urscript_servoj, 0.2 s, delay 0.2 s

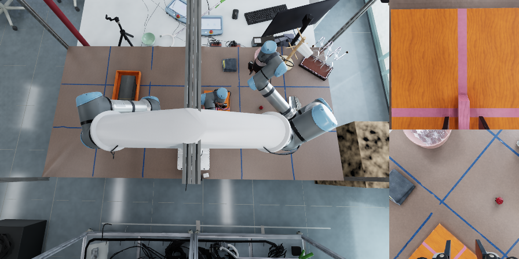R joints 70 -65 120 -125 131 78, 513 -421 342, 0 1 -100, -77 -64 0, 39. L joints -19 -167 -52 -96 -103 -75, 371 -197 46, 0 0 -100, -4 -100 0, 45. Camera -175 -30 1576, 23 1 -97, 1 -100 -1
servoj([1.2136, -1.1339, 2.0939, -2.1840, 2.2784, 1.3557]) # right
rq_move(141) # right
servoj([-0.3385, -2.9069, -0.9106, -1.6742, -1.7966, -1.3015]) # left
rq_move(125) # left

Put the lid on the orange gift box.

rq_move(139) # right
servoj([-0.3419, -2.9050, -0.8954, -1.6900, -1.7983, -1.3013]) # left
rq_move(126) # left
